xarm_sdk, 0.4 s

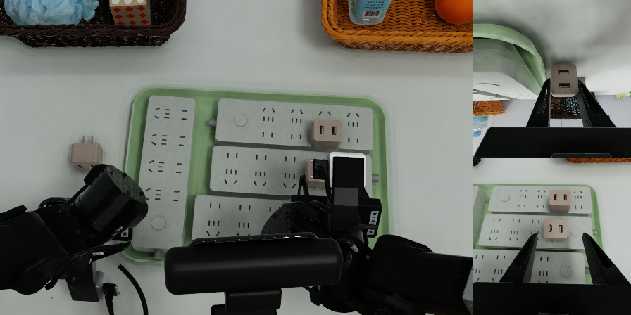R 235 -130 89, 81 -4 -58, -5 -100 0, 60. L 232 176 36, 55 -1 -84, 4 100 2, 33. Camera -8 3 852, 35 -2 -94, -1 -100 1
right.set_servo_cartesian([235.2, -129.8, 89.3, -179.9, -54.7, -3.2])
right.set_gripper_position(542)
left.set_servo_cartesian([231.9, 175.7, 36.0, 178.9, 33.3, 177.0])
left.set_gripper_position(297)

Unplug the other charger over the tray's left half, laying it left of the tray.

right.set_gripper_position(537)
left.set_servo_cartesian([231.0, 186.4, 38.0, 179.3, 33.6, 177.7])
left.set_gripper_position(0)
